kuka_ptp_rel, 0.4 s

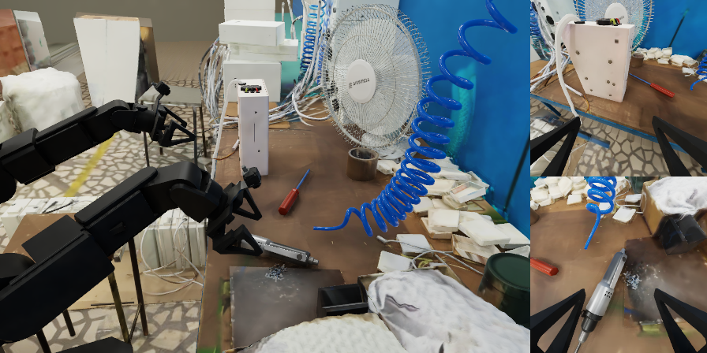R joints -14 3 25 -93 0 -46 59, 487 -169 88, 71 -22 -67, -35 -93 -7, 99. L joints -2 -4 2 113 6 1 -43, 442 225 155, 92 -1 -38, 0 -100 2, 99. Camera 277 -739 546, 33 81 -48, 93 -37 0

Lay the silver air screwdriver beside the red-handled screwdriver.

R: PTP_REL {A1 -7.13, A2 -0.94, A3 11.60, A4 9.50, A5 2.44, A6 -19.71, A7 7.45}
